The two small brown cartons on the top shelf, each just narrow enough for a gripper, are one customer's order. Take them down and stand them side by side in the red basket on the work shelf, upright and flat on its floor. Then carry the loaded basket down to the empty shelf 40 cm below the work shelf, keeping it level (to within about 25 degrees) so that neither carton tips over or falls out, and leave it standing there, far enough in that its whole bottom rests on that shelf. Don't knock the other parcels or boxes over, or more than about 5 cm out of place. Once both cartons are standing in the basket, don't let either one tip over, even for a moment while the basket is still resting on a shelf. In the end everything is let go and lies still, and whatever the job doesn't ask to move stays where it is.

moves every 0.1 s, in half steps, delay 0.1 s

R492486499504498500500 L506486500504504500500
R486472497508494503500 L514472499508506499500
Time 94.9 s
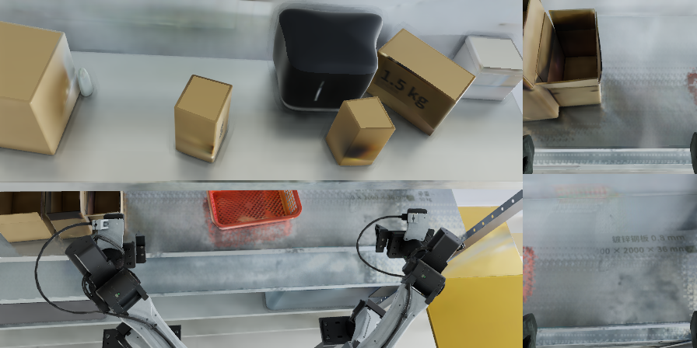C558 R630757372497554584600500504098 L451756362490556583599500512098

R466436495518488505500 L532434501520516498500
R447400492530480506500 L550400500530524497500
R431374490537472511500 L566376501537534495500
R421368487539470515500 L580368501541540491500
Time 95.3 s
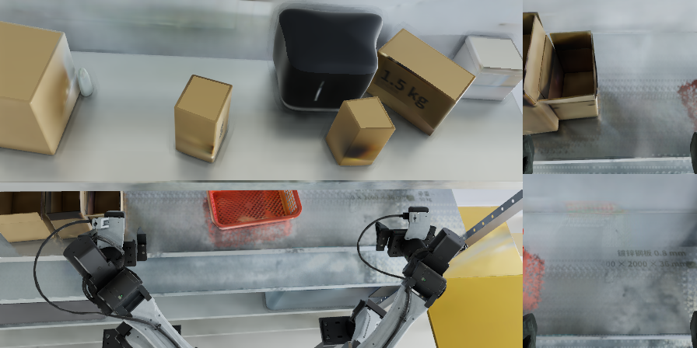C558 R627748372493547588600499509098 L454747362493548588600500508098

R415366487539466517500 L586368499541544489500
R415368489537466519500 L588368499541544487500
R418366491539466519500 L589368497541546487500
R426362494539470519500 L587366495543544486500
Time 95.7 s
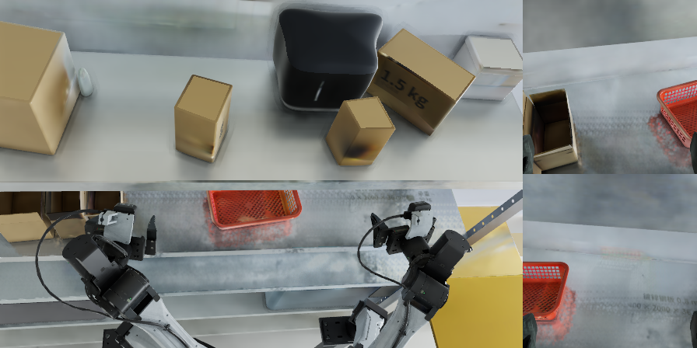C558 R615729369476528593597500525098 L463726361508529595600500491098

R444366497537478517500 L585362497543544488500
R458368503535486517500 L580358499543542488500
R477372512529500516500 L570356508537534491500
R488374519525508514500 L553356518531524493500
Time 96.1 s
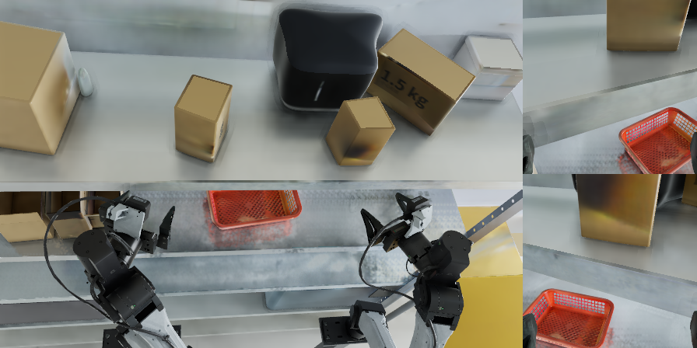C558 R601710365453510588588499547098 L476707360531509595595499469098

R501374532517520511500 L531362543521508494500
R512378543509530509500 L508378569511494493500
R516412551503532506500 L496418574502488494500
R516458551496530504500 L486456567497482494500
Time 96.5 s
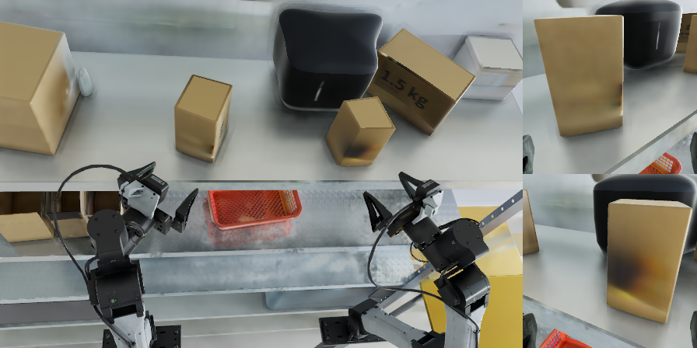C558 R595689366449497586586498551098 L487685363548497587588503452098

R516494544492524499500 L486486545494484496500
R512494529494516501500 L496488522496490498500
R507486517498510504500 L501484510500494498500
R503486512500506504500 L501484508
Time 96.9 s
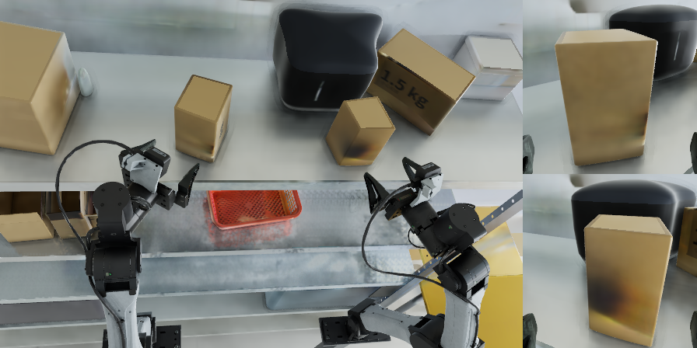C558 R596686373457500590590499543098 L486681372544498590590501456098

R501490514 L503492510
R497494518 L503494514498498498500
R494494520 L505496514
R493492517 L503494512
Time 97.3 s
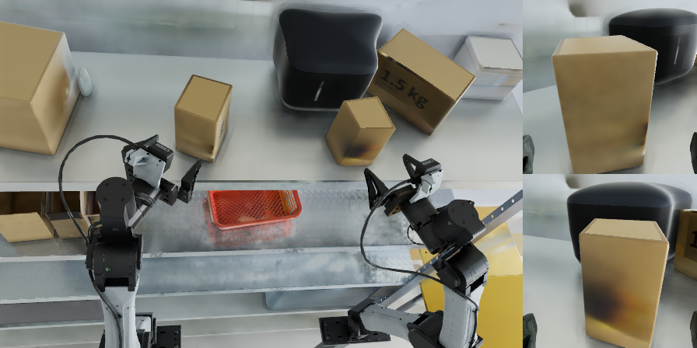C558 R596685374459500591591499541098 L487680374544498590590501456098

R495488512 L503496506
R498486506 L500494500
R502484500504502504500 L498494496
R502486498504500504500 L498494496
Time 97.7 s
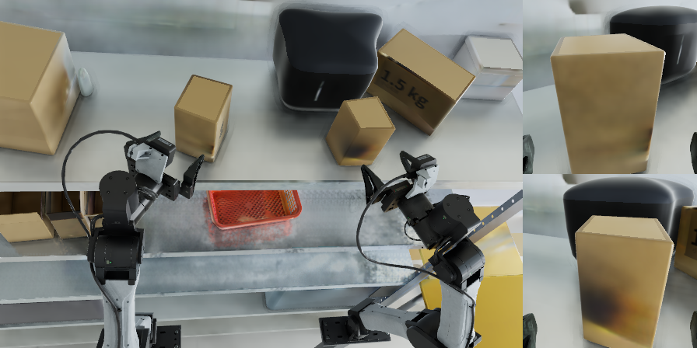C558 R595686376459501591591499541098 L488680376544499590590500456098

R502486498504500504500 L498494496
R502490502 L498494496
R500490500 L498496496
R500492502 L500496496
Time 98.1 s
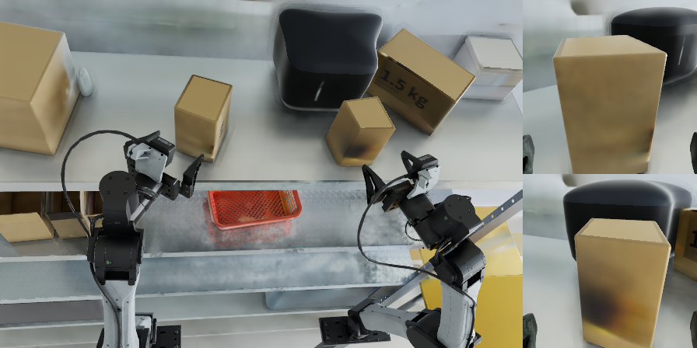C558 R595685376460501591591499540098 L488680376543499590590500457098

R500492500
R498492500
R498496502
R500498502
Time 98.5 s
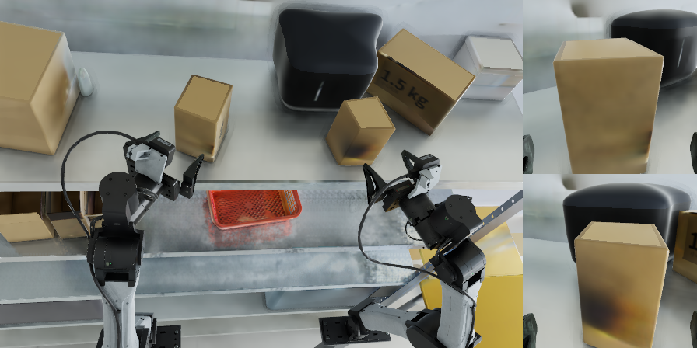C558 R595684376460499592592500540098 L488679376543498590590500457098

R500500502
hold
hold
hold
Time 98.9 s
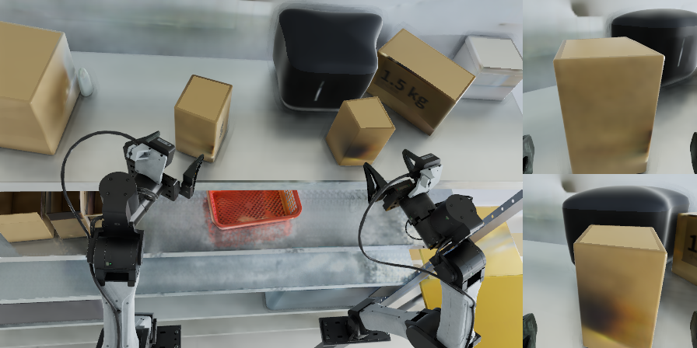C558 R595684376460499592592500540098 L488679376543499590590500457098

R496504506 L501502510500502500500
R493504511498498500500 L504500518
R490504523 L507500531
R489506531 L509496539502504500500
R487504533 L510494543
R487504531 L511488539
